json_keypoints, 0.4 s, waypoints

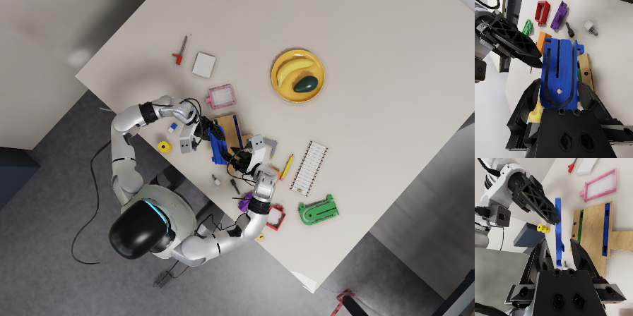R 292 6 154, -15 87 -47, 69 -25 -68, 46. L 293 64 140, 11 -74 -67, -48 55 -69, 65. Camera 266 -65 1327, 3 3 -100, 71 -70 0
{"right": {"points": [309.8, -98.5, 210.9, 269.3, 14.1, 176.7, 314.4, -2.4, 132.0]}, "left": {"points": [280.0, 152.5, 219.9, 272.4, 87.2, 110.8, 313.1, 40.5, 169.1]}}

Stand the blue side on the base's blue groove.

{"right": {"points": [302.9, -65.3, 190.9, 273.0, 45.3, 149.5, 302.8, 34.6, 121.2]}, "left": {"points": [280.1, 152.6, 219.8, 282.4, 75.8, 125.1, 303.1, 52.1, 154.7]}}
